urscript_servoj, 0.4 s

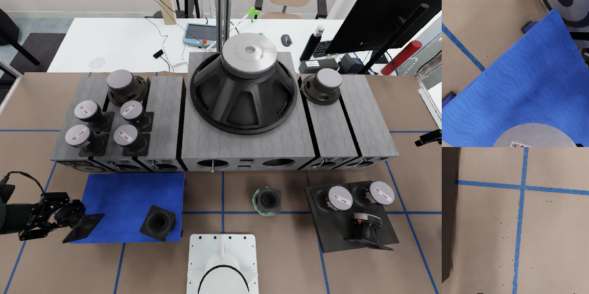R joints 87 -98 99 -86 133 2, 443 -808 186, 0 -3 -100, 7 -100 3, 88. L joints -19 -44 -123 -174 -99 -134, 196 491 192, 13 -43 -90, 76 -53 36, 81. Camera 165 11 811, 39 -1 -92, -1 -100 1
servoj([1.5108, -1.7018, 1.7207, -1.4973, 2.3195, 0.0387]) # right
rq_move(0) # right
servoj([-0.3351, -0.7766, -2.1425, -3.0404, -1.7335, -2.3308]) # left
rq_move(19) # left

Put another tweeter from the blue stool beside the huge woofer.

servoj([-0.1091, -0.6647, -2.2373, -3.0892, -1.3763, -2.4008]) # left
rq_move(136) # left
